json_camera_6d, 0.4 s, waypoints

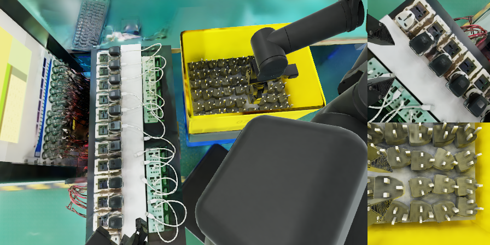R 317 -114 865, 20 24 95, 11 96 -26, 44. L -168 356 631, -26 6 97, 61 -76 21, 56. Camera 817, 0 -26 -97
{"right": {"position": [0.317, -0.114, 0.865], "rotation": [0.974, -0.158, -0.165, 0.110, 0.958, -0.264], "gripper": 0.044}, "left": {"position": [-0.168, 0.356, 0.631], "rotation": [-0.746, -0.647, -0.157, 0.615, -0.760, 0.210], "gripper": 0.056}}

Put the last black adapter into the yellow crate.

{"right": {"position": [0.320, -0.114, 0.871], "rotation": [0.972, -0.161, -0.171, 0.112, 0.958, -0.264], "gripper": 0.015}, "left": {"position": [-0.169, 0.356, 0.631], "rotation": [-0.746, -0.647, -0.157, 0.615, -0.760, 0.209], "gripper": 0.056}}
